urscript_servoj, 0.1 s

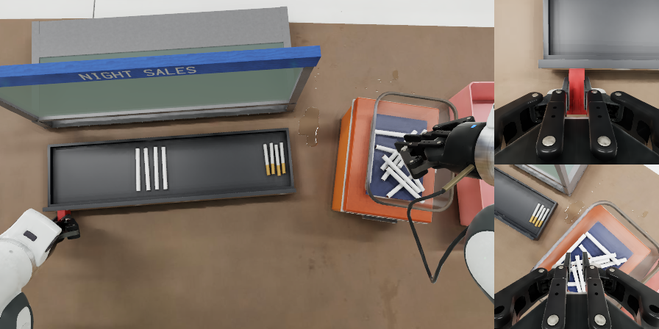R joints 21 -8 -11 -119 14 128 -29, 574 -261 267, 25 27 -93, 57 -82 -8, 19. L joints 0 -14 -6 -163 2 169 -10, 449 401 44, 34 3 -94, 8 -100 0, 18. Camera 446 18 877, 15 -2 -99, 0 -100 2
servoj([0.3642, -0.1450, -0.1978, -2.0690, 0.2391, 2.2258, -0.5132]) # right
rq_move(199) # right
servoj([-0.0007, -0.2490, -0.1033, -2.8375, 0.0385, 2.9472, -0.1782]) # left
rq_move(204) # left

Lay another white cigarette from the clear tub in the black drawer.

servoj([0.3569, -0.1841, -0.2297, -2.1151, 0.3047, 2.2244, -0.5991]) # right
rq_move(255) # left
